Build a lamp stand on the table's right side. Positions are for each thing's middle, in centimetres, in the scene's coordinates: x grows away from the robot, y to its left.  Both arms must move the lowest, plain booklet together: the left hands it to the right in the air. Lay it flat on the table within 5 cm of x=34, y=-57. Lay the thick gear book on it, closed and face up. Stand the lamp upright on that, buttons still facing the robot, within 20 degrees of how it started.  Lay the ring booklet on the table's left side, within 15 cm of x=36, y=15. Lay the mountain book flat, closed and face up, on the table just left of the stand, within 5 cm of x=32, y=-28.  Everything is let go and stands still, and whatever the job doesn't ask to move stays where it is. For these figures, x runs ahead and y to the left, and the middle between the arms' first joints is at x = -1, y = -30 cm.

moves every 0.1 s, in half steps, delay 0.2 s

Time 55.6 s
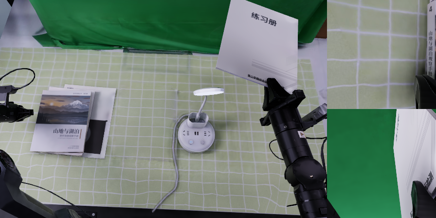C567 R567647328484513598479596484005 L377724339515593534599485497000

R575592454472490506496 L508518503
R542614449466480504496 L508504505
R516630447462474503496 L506500506
R488644449460464503496 L506502504
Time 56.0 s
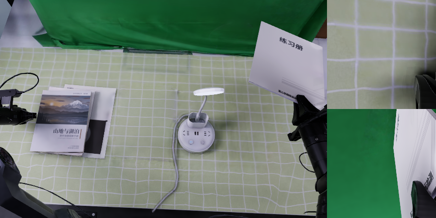C567 R588660321490526596477593472005 L377729339516593533599485496000

R472650448458458503496 L508502503
R458646445460454507496 L506500504
R450638442463450509496 L504502502
R455588461477464512496
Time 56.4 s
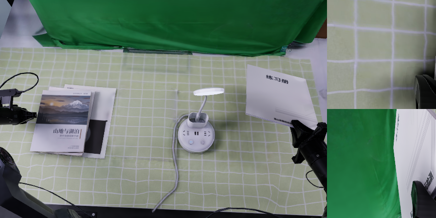C567 R591683310479548585487585449005 L377729339517593534599483497000

R462540481489476513496
R472508496499488514496
R476498500501492516496
R476496502501494518496
